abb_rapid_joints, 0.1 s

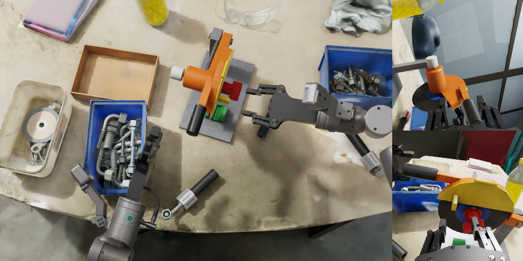R joints 36 44 -43 -74 39 -12 57, 498 -104 218, 26 95 -18, 95 -21 22, 39. L joints 24 19 20 -117 -96 -8 -11, 426 90 222, 94 -32 15, -16 0 99, 48. Camera 118 9 1100, 34 0 -94, 0 -100 0
T_ROB_R: MoveAbsJ [35.9,44.4,-42.9,-73.9,38.8,-12.3,57.2], vmax, fine, tool0;
T_ROB_R: g_MoveTo 39.1;
T_ROB_L: MoveAbsJ [23.7,19.0,19.9,-117.2,-95.9,-8.2,-10.7], vmax, fine, tool0;
T_ROB_L: g_MoveTo 47.5;

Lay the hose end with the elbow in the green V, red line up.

T_ROB_R: MoveAbsJ [34.1,49.5,-45.6,-84.2,27.9,-15.3,54.1], vmax, fine, tool0;
T_ROB_R: g_MoveTo 40.8;
T_ROB_L: MoveAbsJ [34.4,20.5,17.7,-119.1,-92.8,-7.7,-25.4], vmax, fine, tool0;
T_ROB_L: g_MoveTo 47.9;
